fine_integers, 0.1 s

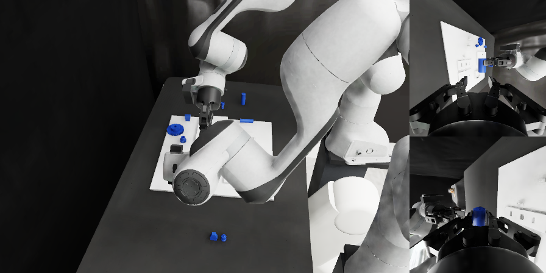R 473 -44 158, 0 87 -50, 0 -50 -87, 31. L 439 69 196, 1 -84 -54, 1 -54 84, 55. Camera 345 798 880, 11 -76 -64, -99 -15 0
47348,-4379,15785,-20963,20,33,3074,43907,6926,19613,21425,138,42,5464

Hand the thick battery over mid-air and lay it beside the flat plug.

47348,-4379,15786,-20963,20,33,0,44378,3960,19251,20898,49,-18,5495
